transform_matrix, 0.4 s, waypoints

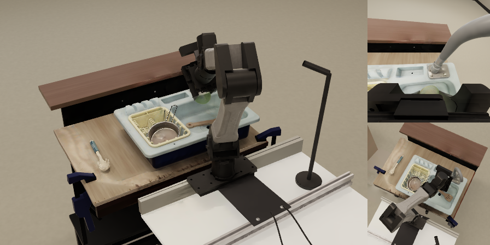R 279 -100 119, 70 -16 -70, -10 -99 13, 49. Camera -832 593 911, 72 -40 -57, -49 -87 0
matrix: 0.711 -0.100 0.696 0.279 0.021 -0.986 -0.164 -0.100 0.703 0.131 -0.699 0.119; gripper: 0.049

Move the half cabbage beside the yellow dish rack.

matrix: 0.904 -0.057 0.423 0.315 -0.007 -0.993 -0.119 -0.041 0.427 0.105 -0.898 0.141; gripper: 0.037
